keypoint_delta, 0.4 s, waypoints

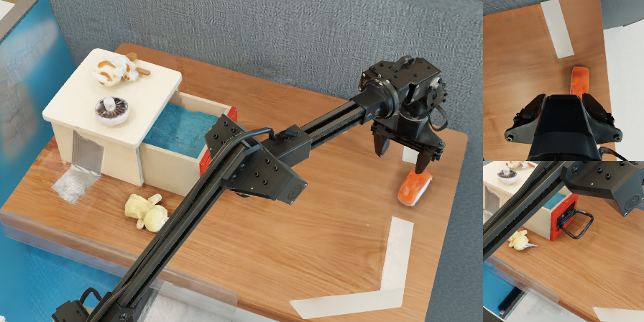R 221 737 616, 4 100 6, 84 0 -54, 51. Camera 811, 0 77 63, 100 0 0

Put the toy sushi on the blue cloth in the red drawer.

R521517495501501501505498491
